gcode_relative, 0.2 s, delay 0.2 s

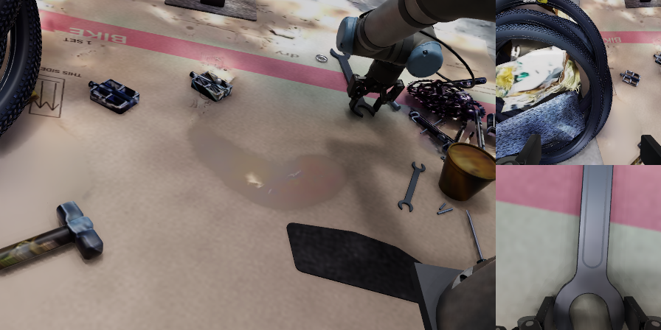R 858 -487 23, 15 4 -99, 17 -99 -1, 66. L 368 441 749, 48 -1 -88, -1 -100 0, 87. Camera -237 -61 708, 75 -11 -66, 3 -98 20

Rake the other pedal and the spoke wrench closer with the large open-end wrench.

T1 G91 G1 X2.4 Y0.5 Z0.2 A0.0 B-0.2 C0.5 S25.6
T2 G91 G1 X0.0 Y0.0 Z0.0 A0.0 B0.0 C0.0 S87.4
